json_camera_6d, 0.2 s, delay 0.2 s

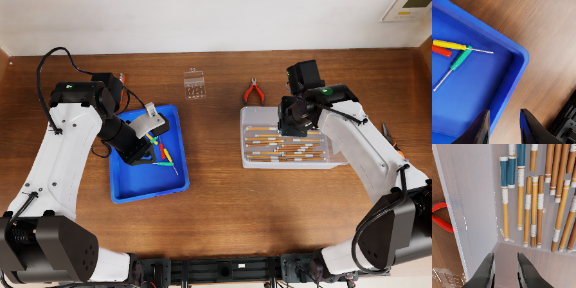R 192 -63 726, -7 7 99, -3 100 -7, 18. L -169 32 645, 35 44 83, 62 56 -56, 24. Camera 794, 1 -37 -93
{"right": {"position": [0.192, -0.063, 0.726], "rotation": [0.997, 0.031, 0.071, -0.026, 0.997, -0.073], "gripper": 0.018}, "left": {"position": [-0.169, 0.032, 0.645], "rotation": [0.708, -0.701, 0.081, 0.616, 0.557, -0.557], "gripper": 0.024}}

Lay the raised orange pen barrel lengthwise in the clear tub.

{"right": {"position": [0.191, -0.065, 0.725], "rotation": [0.997, 0.032, 0.073, -0.026, 0.997, -0.070], "gripper": 0.018}, "left": {"position": [-0.169, 0.031, 0.645], "rotation": [0.708, -0.702, 0.081, 0.616, 0.556, -0.558], "gripper": 0.024}}
